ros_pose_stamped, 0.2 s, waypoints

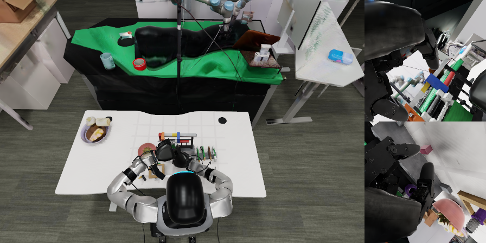R 331 -9 31, 50 -10 -86, 20 98 1, 22, tips -8 72 127, 1 103 125, -44 50 62. L 327 49 219, 75 -13 -65, 11 99 -7, 76, tips -19 -41 127, -21 -130 126, -52 -47 58. Camera -146 11 1138, 57 -3 -82, -7 -100 -1
right_pose: {position: {x: 0.3307, y: -0.0094, z: 0.0308}, orientation: {x: 0.098, y: 0.959, z: -0.024, w: 0.263}}
right_gripper: {position: 0.0217}
right_thumb: {thumb_x: -0.0083, thumb_y: 0.0725, thumb_z: 0.1269}
right_index: {index_x: 0.0008, index_y: 0.1035, index_z: 0.1249}
right_middle: {middle_x: -0.0437, middle_y: 0.0504, middle_z: 0.0620}
left_pose: {position: {x: 0.3275, y: 0.0492, z: 0.2188}, orientation: {x: 0.033, y: 0.907, z: -0.056, w: 0.416}}
left_gripper: {position: 0.0763}
left_thumb: {thumb_x: -0.0186, thumb_y: -0.0406, thumb_z: 0.1266}
left_index: {index_x: -0.0212, index_y: -0.1302, index_z: 0.1258}
left_middle: {middle_x: -0.0516, middle_y: -0.0473, middle_z: 0.0584}

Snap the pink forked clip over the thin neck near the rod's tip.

right_pose: {position: {x: 0.3340, y: -0.0125, z: 0.0208}, orientation: {x: 0.096, y: 0.960, z: -0.028, w: 0.260}}
right_gripper: {position: 0.0200}
right_thumb: {thumb_x: -0.0083, thumb_y: 0.0727, thumb_z: 0.1268}
right_index: {index_x: 0.0009, index_y: 0.1029, index_z: 0.1248}
left_pose: {position: {x: 0.3275, y: 0.0493, z: 0.2185}, orientation: {x: 0.033, y: 0.907, z: -0.056, w: 0.416}}
left_gripper: {position: 0.0814}
left_thumb: {thumb_x: -0.0186, thumb_y: -0.0410, thumb_z: 0.1266}
left_index: {index_x: -0.0211, index_y: -0.1301, index_z: 0.1259}
